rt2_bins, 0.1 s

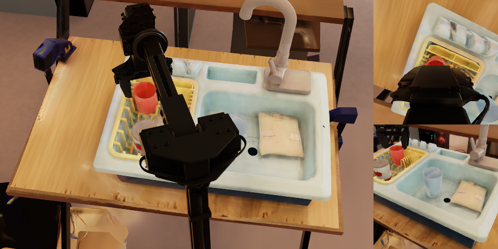R 351 143 120, 1 2 -100, 37 -93 -2, 51. Camera -160 5 744, 57 7 -82, 12 -99 0

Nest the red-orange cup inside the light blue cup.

0 128 128 126 128 128 128 1
